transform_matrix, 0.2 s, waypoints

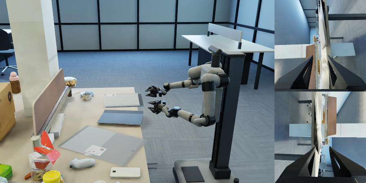R 483 -403 36, 89 46 -4, 3 2 100, 40. L 486 -133 34, 80 -60 -3, -2 3 -100, 41. Base. Camera 695 1729 834, -6 -94 -34, -100 6 0
right matrix: -0.459 0.033 0.888 0.483 0.888 0.024 0.458 -0.403 -0.006 0.999 -0.040 0.036; gripper: 0.040
left matrix: -0.602 -0.017 0.799 0.486 -0.799 0.034 -0.601 -0.133 -0.016 -0.999 -0.034 0.034; gripper: 0.041
base: 0.000 0.000 0.000

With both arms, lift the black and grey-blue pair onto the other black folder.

right matrix: -0.455 0.019 0.890 0.484 0.891 0.007 0.455 -0.410 0.003 1.000 -0.020 0.029; gripper: 0.042
left matrix: -0.608 -0.018 0.794 0.483 -0.794 0.025 -0.607 -0.151 -0.009 -1.000 -0.029 0.031; gripper: 0.042
base: 0.000 0.000 -0.002
